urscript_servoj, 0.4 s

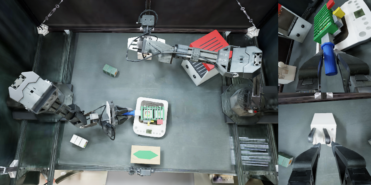R joints -14 27 -23 -32 79 84, 229 8 185, 54 -1 -84, -4 -100 -1, 19. L joints -31 20 58 -48 -66 58, -58 75 66, 22 -94 -27, -70 4 -71, 20. Camera -250 27 990, 30 1 -95, 2 -100 0
servoj([-0.2503, 0.4777, -0.4018, -0.5596, 1.3776, 1.4630]) # right
rq_move(176) # right
servoj([-0.5463, 0.3481, 1.0118, -0.8442, -1.1589, 1.0106]) # left
rq_move(175) # left

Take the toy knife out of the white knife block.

servoj([-0.2770, 0.5055, -0.3828, -0.5632, 1.3404, 1.4656]) # right
rq_move(180) # right
servoj([-0.5302, 0.4241, 1.0125, -0.8126, -1.2062, 0.9580]) # left
rq_move(255) # left
